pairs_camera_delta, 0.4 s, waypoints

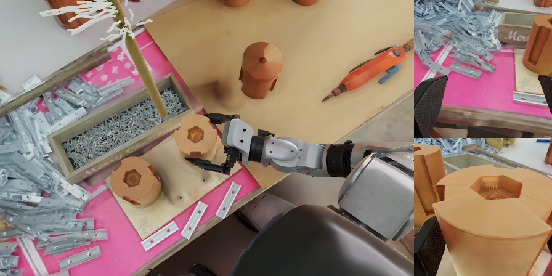R -23 2 711, -97 -17 20, 22 -94 26, 78. L -117 246 587, -67 -57 48, 72 -67 21, 82. Camera 756, 0 -27 -96

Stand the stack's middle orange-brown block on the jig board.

R: position x=-2 y=+1 z=-2 rotation rx=-0.3 ry=-0.5 rz=-0.2 grip=-15 | L: position x=+0 y=+0 z=+0
